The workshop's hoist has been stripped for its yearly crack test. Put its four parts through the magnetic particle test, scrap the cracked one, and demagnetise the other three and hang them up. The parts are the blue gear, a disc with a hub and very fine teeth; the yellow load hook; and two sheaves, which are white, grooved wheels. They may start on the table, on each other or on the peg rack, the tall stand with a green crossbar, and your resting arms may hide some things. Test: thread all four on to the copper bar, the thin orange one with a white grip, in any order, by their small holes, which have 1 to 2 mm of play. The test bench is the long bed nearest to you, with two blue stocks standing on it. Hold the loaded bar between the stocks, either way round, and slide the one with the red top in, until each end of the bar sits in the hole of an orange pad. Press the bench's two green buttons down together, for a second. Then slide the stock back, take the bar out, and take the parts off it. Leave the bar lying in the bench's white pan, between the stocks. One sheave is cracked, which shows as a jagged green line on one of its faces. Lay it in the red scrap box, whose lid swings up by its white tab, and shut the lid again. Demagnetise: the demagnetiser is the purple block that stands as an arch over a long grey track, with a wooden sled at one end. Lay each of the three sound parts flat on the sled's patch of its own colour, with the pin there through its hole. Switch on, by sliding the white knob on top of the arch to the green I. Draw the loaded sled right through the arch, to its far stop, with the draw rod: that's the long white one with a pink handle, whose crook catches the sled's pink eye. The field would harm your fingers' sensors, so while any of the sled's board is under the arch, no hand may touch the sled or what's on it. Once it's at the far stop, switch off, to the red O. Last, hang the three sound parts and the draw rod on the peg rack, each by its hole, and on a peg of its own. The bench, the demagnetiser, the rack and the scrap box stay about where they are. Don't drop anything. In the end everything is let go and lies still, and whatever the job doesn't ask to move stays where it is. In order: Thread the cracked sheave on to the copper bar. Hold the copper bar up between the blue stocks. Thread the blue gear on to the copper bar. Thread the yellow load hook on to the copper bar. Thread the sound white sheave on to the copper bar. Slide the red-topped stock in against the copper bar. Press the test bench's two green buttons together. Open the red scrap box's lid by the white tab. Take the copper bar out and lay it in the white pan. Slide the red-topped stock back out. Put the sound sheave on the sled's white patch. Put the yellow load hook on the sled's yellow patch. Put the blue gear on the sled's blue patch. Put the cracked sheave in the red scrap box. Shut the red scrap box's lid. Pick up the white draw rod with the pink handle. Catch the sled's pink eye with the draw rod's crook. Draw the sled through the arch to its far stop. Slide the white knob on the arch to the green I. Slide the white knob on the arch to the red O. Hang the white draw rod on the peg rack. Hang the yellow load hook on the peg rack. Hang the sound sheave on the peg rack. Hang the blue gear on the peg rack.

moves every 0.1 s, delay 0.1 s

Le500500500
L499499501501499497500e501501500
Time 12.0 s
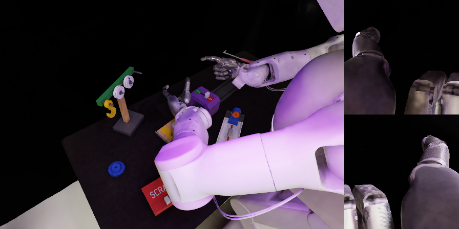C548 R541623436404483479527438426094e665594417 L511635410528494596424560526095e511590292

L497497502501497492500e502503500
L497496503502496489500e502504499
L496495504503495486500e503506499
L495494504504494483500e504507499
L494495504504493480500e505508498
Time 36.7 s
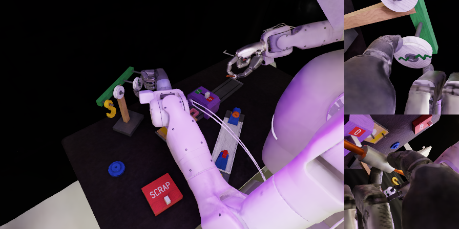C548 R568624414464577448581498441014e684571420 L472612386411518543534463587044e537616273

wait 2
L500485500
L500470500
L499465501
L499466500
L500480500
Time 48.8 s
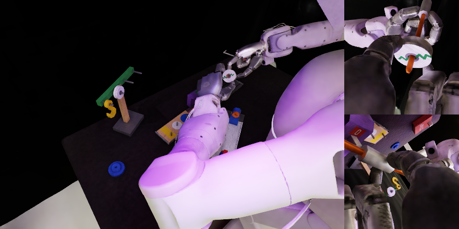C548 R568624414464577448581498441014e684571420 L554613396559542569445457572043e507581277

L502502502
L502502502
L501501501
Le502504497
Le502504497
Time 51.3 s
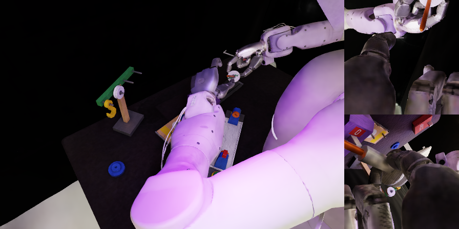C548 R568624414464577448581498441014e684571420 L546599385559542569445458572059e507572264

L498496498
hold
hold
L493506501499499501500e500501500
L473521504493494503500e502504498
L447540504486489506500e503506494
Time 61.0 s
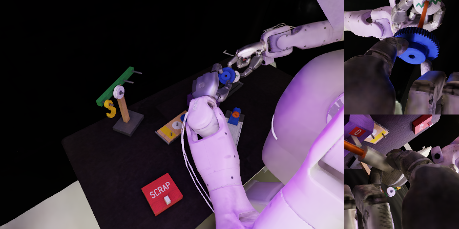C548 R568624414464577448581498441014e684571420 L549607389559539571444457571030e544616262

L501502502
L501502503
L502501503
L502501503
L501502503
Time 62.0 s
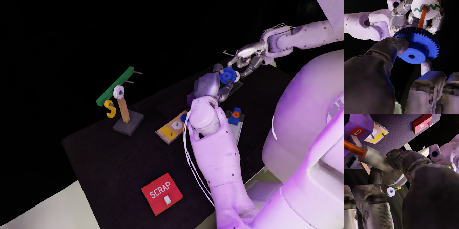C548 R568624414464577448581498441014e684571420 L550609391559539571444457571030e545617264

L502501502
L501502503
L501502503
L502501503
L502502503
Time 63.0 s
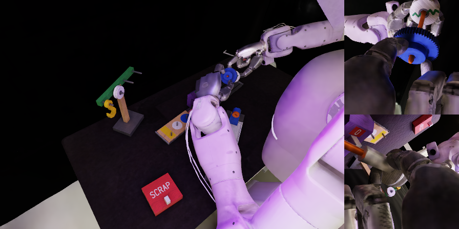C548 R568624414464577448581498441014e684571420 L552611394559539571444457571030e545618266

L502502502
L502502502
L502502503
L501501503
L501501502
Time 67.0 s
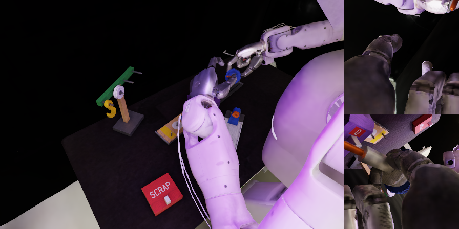C548 R568624414464577448581498441014e684571420 L547593380573518566438477575044e540610254

L498494492500503481500e498495493
L495493493499502480500e498495493
L493493493499502479500e498494493
L490495493499502478500e497493493
L488495493499501477500e497493492
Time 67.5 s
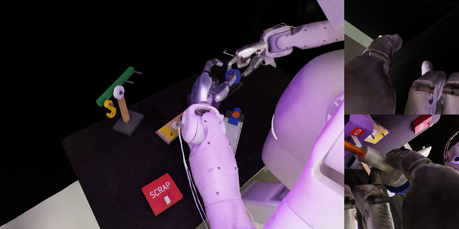C548 R568624414464577448581498441014e684571420 L545590376578491562437500578044e539608250

L485496493498500477500e498493492
L483498493498500476500e498493492
L480501494498499476500e497492492
L478503494498498476500e497492492
L477504494498498476500e498492492
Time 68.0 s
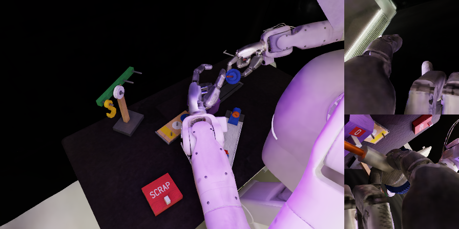C548 R568624414464577448581498441014e684571420 L534588372563455563446533577044e538603246

L476507494497497476500e498492493
L475510494497496476500e497491493
L474512494497496476500e497492493
L474515493496496477500e498492494
L476518493496495478500e498492494
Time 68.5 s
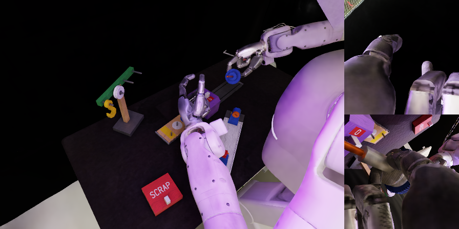C548 R568624414464577448581498441014e684571420 L520594368532436569463559572044e536599242

L477519493496495479500e497492495
L477519493496495480500e497493495
L479520492496495482500e498493496
L482521492497495483500e498494496
L483521492497495484500e498494497
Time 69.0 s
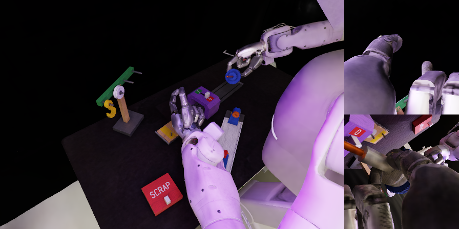C548 R568624414464577448581498441014e684571420 L509603364503433575480573566044e535595240

L485519492497495485500e498494497
L487518492497496487500e498495497
L490516493497496489500e498495497
L492514494497497491500e499496498
L494511495498498493500e499497499
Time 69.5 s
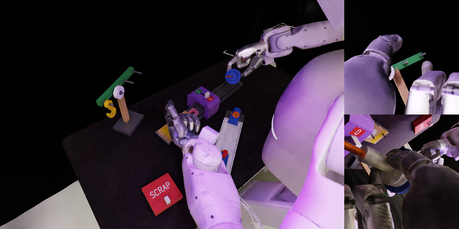C548 R568624414464577448581498441014e684571420 L502613360480439577495579561044e534592238

L495508497499498495500e499498499
L497505498499498498500e500499500
L499501499e500500500
hold
hold
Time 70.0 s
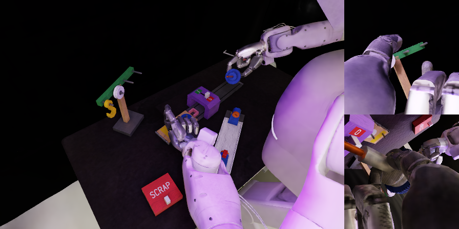C548 R568624414464577448581498441014e684571420 L501616359475442577498580559044e534592238

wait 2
L499500500e499500500
L496500500501499498500e498500501
L491500501501498496500e497500502
L487499502501497495500e495499503
L484498502501496493500e494499504
L481498502502495492500e493498505
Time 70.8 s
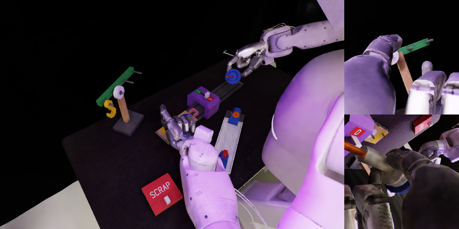C548 R568624414464577448581498441014e684571420 L495615359466443575502579561044e532591239

L479499502502494491500e491498506
L477498501502493489500e491497507
L475499501502492488500e490496507
L474500501502492487500e490496508
L474499501502492487500e490495508
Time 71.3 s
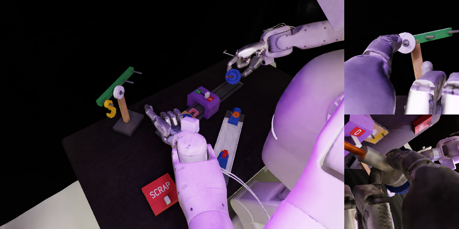C548 R568624414464577448581498441014e684571420 L484615360446449567509576564044e528590243

L474500501502492486500e489494508
L475500500502492485500e489493508
L476500500502492485500e490493508
L477501500503492485500e490493508
L479500499503492484500e490491507
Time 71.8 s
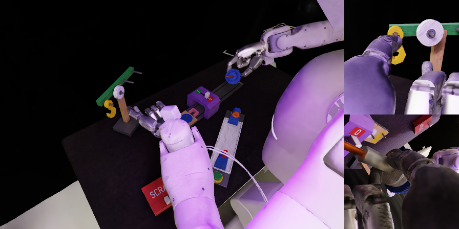C548 R568624414464577448581498441014e684571420 L469616360422468554521567571044e522586247

L481499499502492484500e490491507
L484500499502493485500e491491506
L486499499503494485500e492490505
L488498499502494485500e492490505
L491498500502494485500e493491505
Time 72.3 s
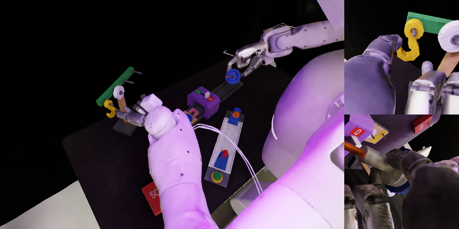C548 R568624414464577448581498441014e684571420 L460616359409492541530556577044e517581250

L493497500503495486500e494491504
L495497500503496487500e495491503
L496497500502496488500e495492503
L497496500502497489500e496493503
L498496501502497491500e497494502
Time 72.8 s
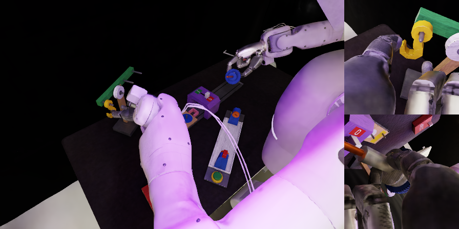C548 R568624414464577448581498441014e684571420 L458615359407514534537543582044e514577252

L499496501502497492500e497494502
L500496500502498494500e498495501
L499497500501499496500e499497500
Le499498501
Le500499500
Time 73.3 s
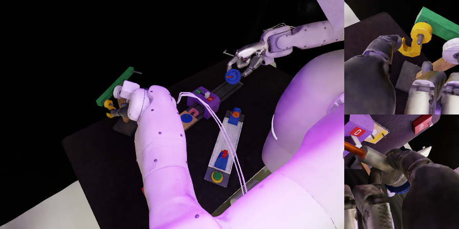C548 R568624414464577448581498441014e684571420 L458614359408522532538537584044e513575253

hold
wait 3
L497499502502500500500
L495499503504500500500
L495499503505500500500
L495500503504500500500
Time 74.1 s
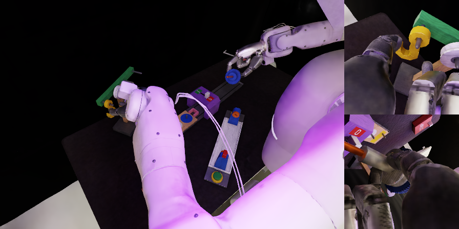C548 R568624414464577448581498441014e684571420 L456613360408521533538533586044e513575253

L495500502503500501500
L496499502503500501500
L496499502503500500500
L497499502
L497500502
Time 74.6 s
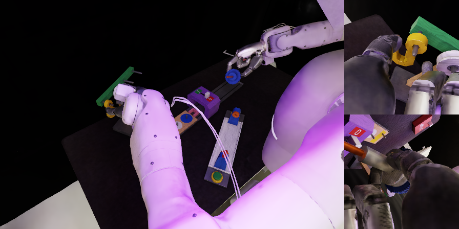C548 R568624414464577448581498441014e684571420 L454613361408519534538529588044e513576253

L497500502
L497500501501500500500
L497500501
L497500502e502508502
L497499502e502509502
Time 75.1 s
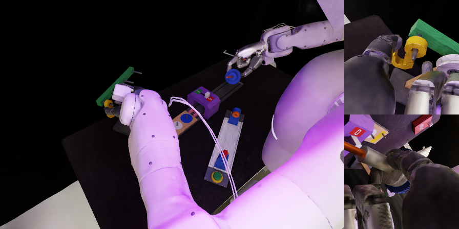C548 R568624414464577448581498441014e684571420 L452613362408518534538528588044e513577254

L498501501
L497501501
L497500501
L498500502
L498500502
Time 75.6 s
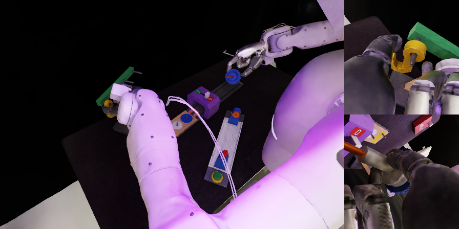C548 R568624414464577448581498441014e684571420 L451613362408518534538528588044e513579255

L499500501500501501460
L500500500500500501460
L500500500500500500478
L500500500500500500478
L500500500500500500478
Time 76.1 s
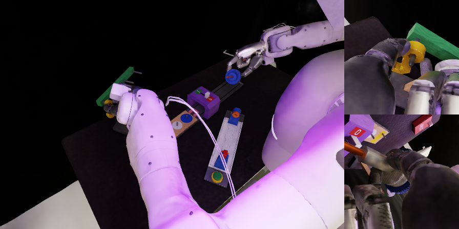C548 R568624414464577448581498441014e684571420 L451614363408518534538528588025e513580255

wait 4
L501499499
L502499499
L503500498
L504500498
L503500499
L502500499
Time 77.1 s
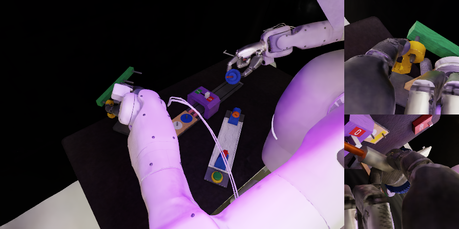C548 R568624414464577448581498441014e684571420 L452613362408518534538528588025e513579254

L502500499
L503501499
L503501498
L503500498
L503500498
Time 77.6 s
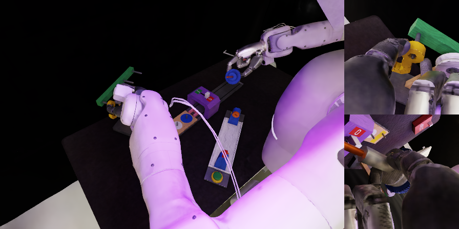C548 R568624414464577448581498441014e684571420 L453613361408518534538528588025e514578254

L502500499e503505498
L502500499e503505499
L500500500
L500500500
hold
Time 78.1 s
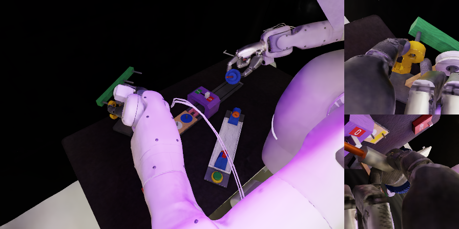C548 R568624414464577448581498441014e684571420 L454613361408518534538528588025e514579253

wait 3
L501500499
L503500499
L504500499
L503500498
L503500498
L504499499
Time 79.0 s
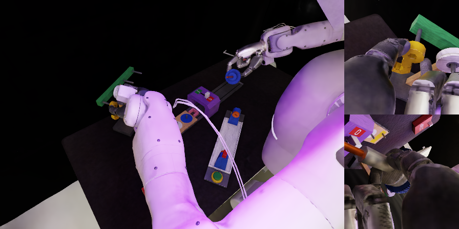C548 R568624414464577448581498441014e684571420 L456613360408518534538528588025e515578252

L504499499
L503500498
L503500498
L504500499
L504500499
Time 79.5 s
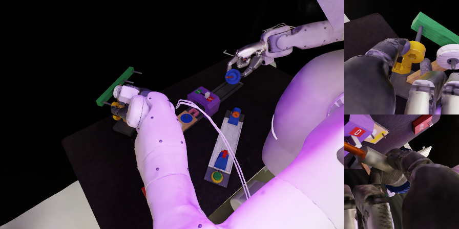C548 R568624414464577448581498441014e684571420 L457613360408518534538528588025e515577251

L503499499
L503499499
L504500499e503503498
L504500499e503504498
L503501499
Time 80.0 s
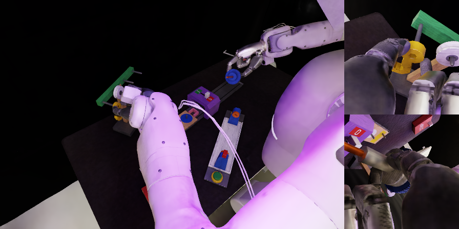C548 R568624414464577448581498441014e684571420 L459613359408518534538528588025e515577250

hold
hold
hold
L504499498e501499497
L515497492e505495490
L527496487e507491484
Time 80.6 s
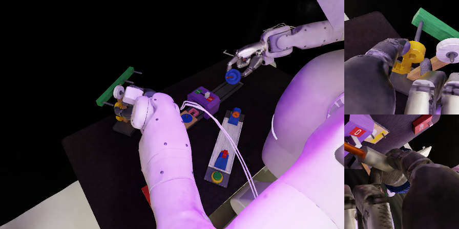C548 R568624414464577448581498441014e684571420 L462612357408517534538528588025e517576248

L533495486e508487482
L532495488e506487486
L523497493e504491491
L509500497e501496497
hold
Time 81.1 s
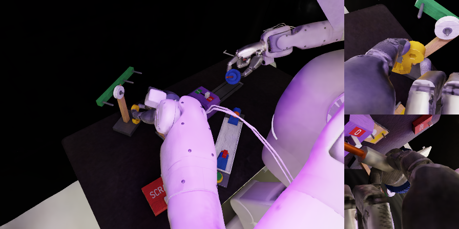C548 R568624414464577448581498441014e684571420 L475610353408518534538528588025e519572242

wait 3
Le500500500
L500499501500500501490e500501500
L500498502500501503490e500501501
L499497503499502504490e500501501
L499496504499503505490e499501501
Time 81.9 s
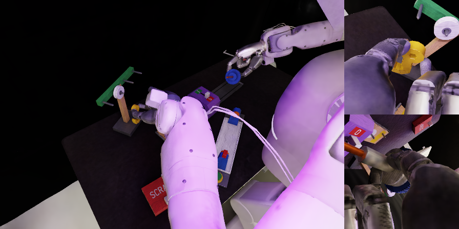C548 R568624414464577448581498441014e684571420 L475609353408515536538530587025e519572242

L499495505499504507490e499501501
L500494506499504509490e499502502
L500494506499504509490e499502502
L501493508499505510490e499502502
L501492509498506512490e499502503
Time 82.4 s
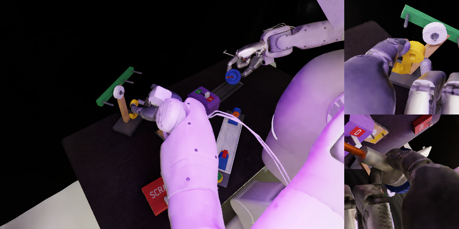C548 R568624414464577448581498441014e684571420 L475606357409500542539538584025e519573243

L502491509498507512490e499502503
L503491510498507513490e499503503
L504491511497507514490e498503504
L506490512497507515490e498503504
L507490512497508516490e498503504
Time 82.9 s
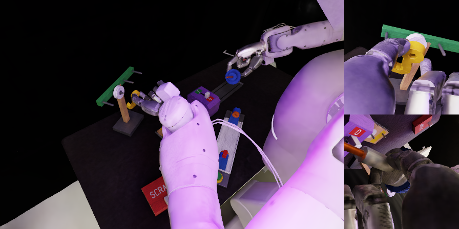C548 R568624414464577448581498441014e684571420 L476601361417482553538551577025e518574244

L508490512496509517490e498502504
L510491513496509518490e498502505
L512491514496509518490e497503505
L514491514496509519490e497503505
L515492513496509520490e497502506
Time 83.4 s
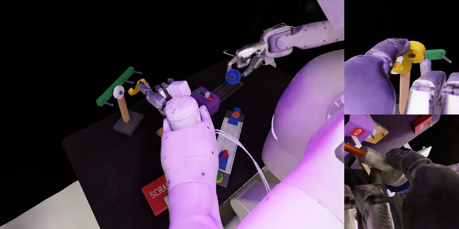C548 R568624414464577448581498441014e684571420 L482596369440460569528570565025e517575247

L516493513495509520490e497502506
L517494514495509521490e497503506
L519495514495509521490e497503507
L520496513495509521490e497502507
L521497512495508522490e497501507
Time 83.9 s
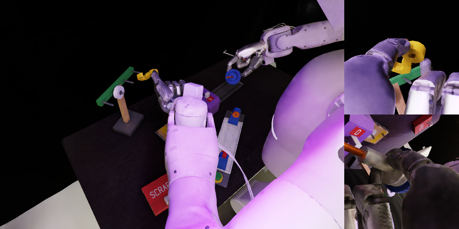C548 R568624414464577448581498441014e684571420 L492593376471450582507584554025e515576250

L522498512495508523490e496501507
L522498512495508524490e497501507
L522500511495508524490e497501507
L522501510495508524490e497500507
L523502509496508524490e496500507
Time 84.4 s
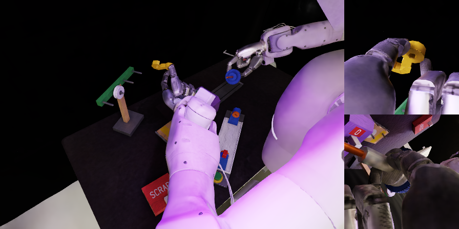C548 R568624414464577448581498441014e684571420 L503593382504453588479586547025e513576253

L522503508496507524490e496500507
L522503508496507524490e496500507
L522504507497507524490e496499507
L521504506498506524490e496499507
L520504505499506524490e497499507
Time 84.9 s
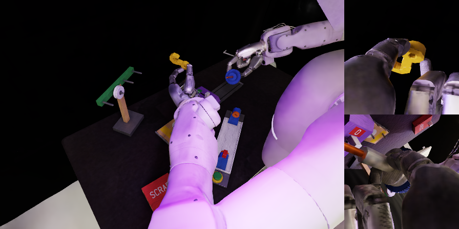C548 R568624414464577448581498441014e684571420 L515595386535469588448572546025e511576257

L519505505499506524490e497499507
L519505504499505524490e497498507
L518505503500505523490e497498507
L518505503501506523490e497498507
L517505502501505523490e497497507
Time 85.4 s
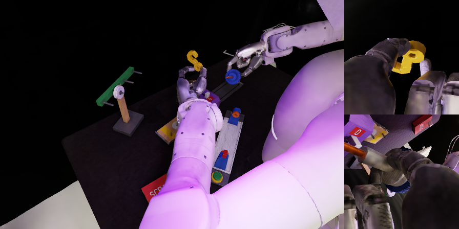C548 R568624414464577448581498441014e684571420 L527598388555494583425540553025e510575260

L516504501502505522490e497497506
L516504501502505520490e497497506
L515505501502505520490e497497506
L515504500503505519490e497497506
L513504499504505518490e498497505
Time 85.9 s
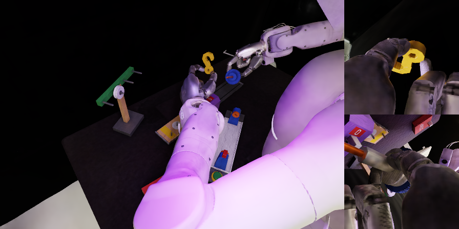C548 R568624414464577448581498441014e684571420 L534601388561512578421510560025e508574263

L513503499504505518490e498497505
L513503499504505516490e498497505
L512503498504505515490e498497504
L511503498504505514490e498497504
L510503498503504513490e498497504
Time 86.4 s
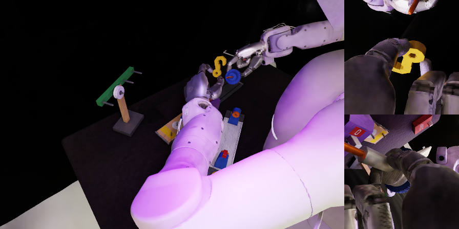C548 R568624414464577448581498441014e684571420 L541604387562528574429479567025e507572266

L509502498503504512490e498497503
L509502498503504510490e499498503
L508502498503503509490e499498503
L506502498503503508490e499498503
L506501498503503506490e499499502
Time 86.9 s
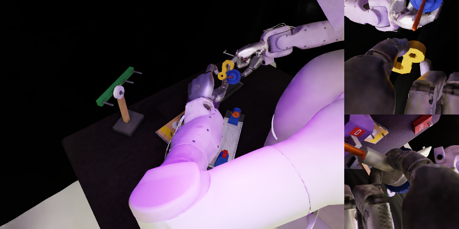C548 R568624414464577448581498441014e684571420 L545605386560535571438465570025e506571267

L505501498502502505490e499499502
L503501499501501504490e499499501
L502500500e500500501
Le500500501
hold
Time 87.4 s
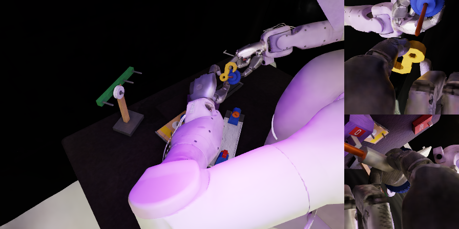C548 R568624414464577448581498441014e684571420 L546606386559538571442459570025e506571268

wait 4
L501500501
L502501502501501500490
L502502502
L502503502
L502503502
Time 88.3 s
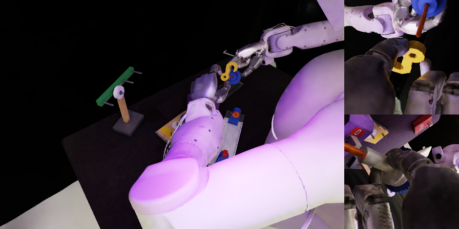C548 R568624414464577448581498441014e684571420 L547606387560537571443458571025e506571269

L501502501
L501502502
L502502502
L502503502e502508500
L501503502500501500490e502509500
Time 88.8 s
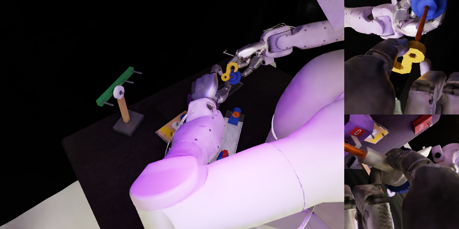C548 R568624414464577448581498441014e684571420 L548607388560537571443458570025e506572270

L502503502
L502502502
L501502502
L501502502
L502503502
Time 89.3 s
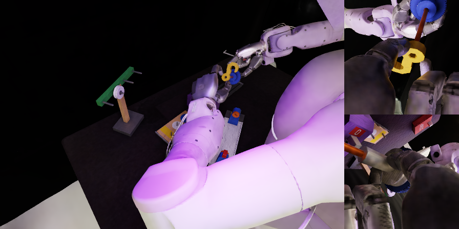C548 R568624414464577448581498441014e684571420 L549608389561537570443458571025e506575271

L502503502
L502502503
L501502502
L501502501e502507499
L502502502e503508499
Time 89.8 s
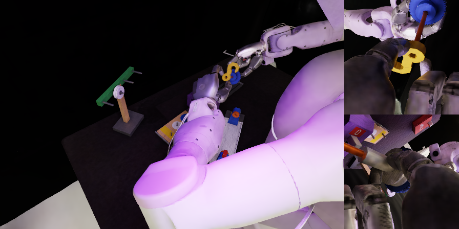C548 R568624414464577448581498441014e684571420 L550609390561537570443458571025e506576272

L502503503
L502502503
L502502502
L501502502
L501502502
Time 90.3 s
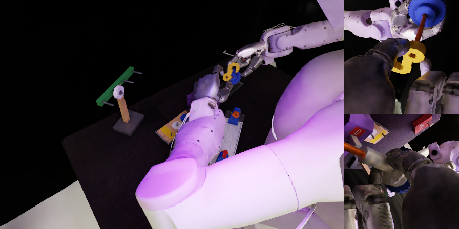C548 R568624414464577448581498441014e684571420 L551610391561537570443458571025e507578273

L502502502
L502502502
L501502503
L501502503
L501502502e503507499
